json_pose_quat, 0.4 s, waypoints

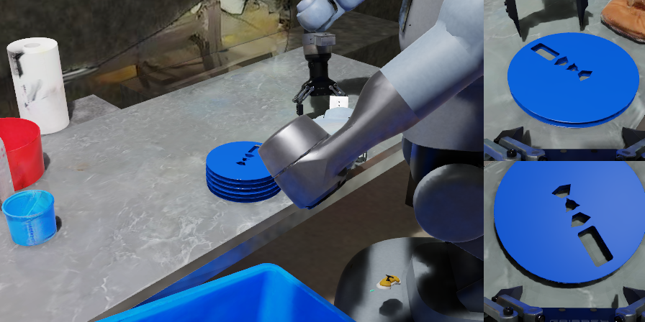R 231 -474 13, -11 32 -94, 94 33 0, 103. L 201 -289 13, 1 -76 -65, -100 -1 0, 103. Camera 251 1018 742, 11 -86 -50, -99 -13 0
{"right": {"position": [0.231, -0.474, 0.013], "rotation": [0.142, -0.568, -0.805, -0.101], "gripper": 0.103}, "left": {"position": [0.201, -0.289, 0.013], "rotation": [0.295, 0.643, -0.640, 0.299], "gripper": 0.103}}

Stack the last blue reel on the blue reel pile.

{"right": {"position": [0.229, -0.470, 0.009], "rotation": [0.142, -0.565, -0.807, -0.100], "gripper": 0.070}, "left": {"position": [0.200, -0.294, 0.010], "rotation": [0.307, 0.635, -0.642, 0.300], "gripper": 0.070}}
